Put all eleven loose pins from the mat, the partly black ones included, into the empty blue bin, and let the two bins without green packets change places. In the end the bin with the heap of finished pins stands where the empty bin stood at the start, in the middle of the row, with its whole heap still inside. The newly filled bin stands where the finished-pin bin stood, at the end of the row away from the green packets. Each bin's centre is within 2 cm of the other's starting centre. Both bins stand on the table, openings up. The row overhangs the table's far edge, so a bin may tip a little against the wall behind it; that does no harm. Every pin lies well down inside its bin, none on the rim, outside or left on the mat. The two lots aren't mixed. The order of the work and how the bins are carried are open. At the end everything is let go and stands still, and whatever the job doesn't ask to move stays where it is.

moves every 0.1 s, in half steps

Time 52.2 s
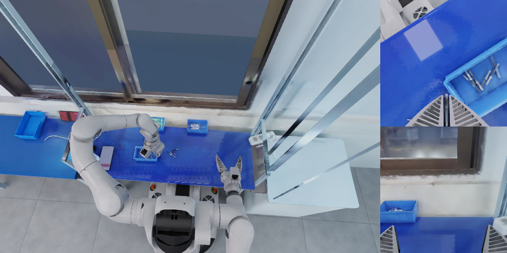C562 R558804364504539592600502495119e530757205 L451834376500600498413501550004e401691349

L454496515503420501496
L454498512502420499496e434520466
L454498510502420499496e430526459
L462502501499434498496
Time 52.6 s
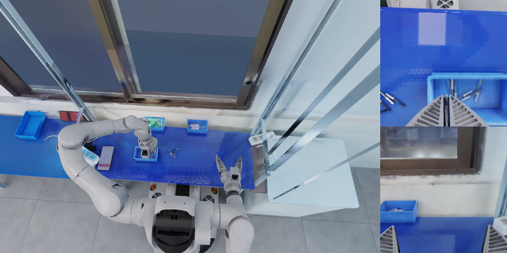C562 R558804364504539592600502495119e530757205 L442834378501600500400501496004e390694343

L469504500500450500496
L485500501500474500496
L497498499500494500496
hold
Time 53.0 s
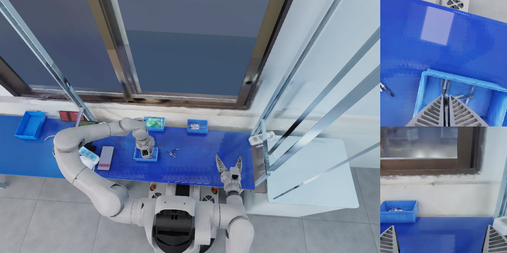C562 R558804364504539592600502495119e530757205 L440834378501600500402501479004e387695340

hold
L498528496
L497556495
L495568491
L495564491
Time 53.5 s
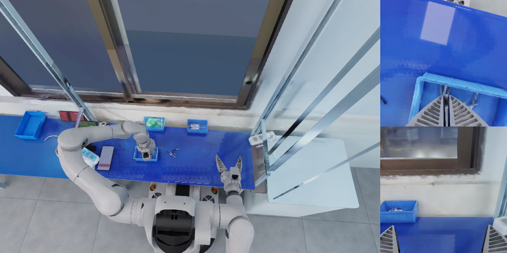C562 R558804364504539592600502495119e530757205 L440843377501600500402501480004e388699343

L496540493498500501514
L497516495498500501510
L500504500500500500508
hold
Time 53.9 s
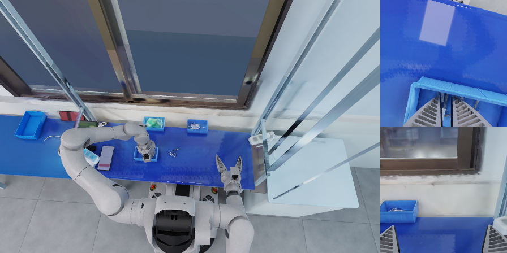C562 R558804364504539592600502495119e530757205 L439847377500600499402500480013e389701344

hold
hold
L498476501
L498450501
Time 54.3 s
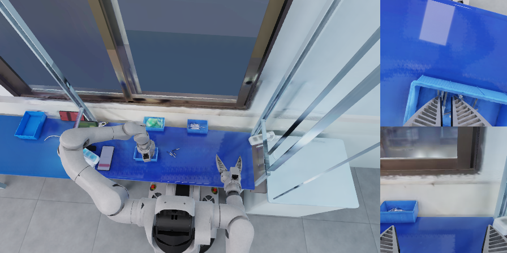C562 R558804364504539592600502495119e530757205 L439844377500600500402500479013e389700344

L521432505500490500506e488474481
L540426513502478499506e500472491
L571462525502460499500
L594494535500446500500
